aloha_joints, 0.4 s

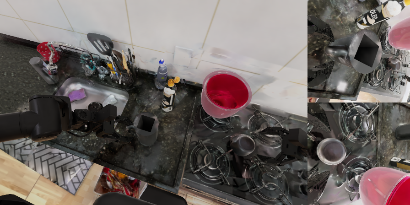R joints -41 -70 53 -78 -22 -5 66, 458 -369 104, 13 56 -82, 99 -9 9, 95. L joints 78 92 54 -135 59 26 -15, 335 165 126, 27 -62 -73, -90 -43 3, 54. Camera 163 8 815, 44 14 -89, 31 -95 0
[1.369, 1.605, 0.945, -2.357, 1.022, 0.456, -0.257, 0.58, -0.724, -1.228, 0.917, -1.370, -0.388, -0.083, 1.157, 1.00]

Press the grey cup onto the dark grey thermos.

[1.370, 1.605, 0.945, -2.357, 1.021, 0.455, -0.257, 0.59, -0.747, -1.181, 0.934, -1.359, -0.342, -0.033, 1.174, 1.00]
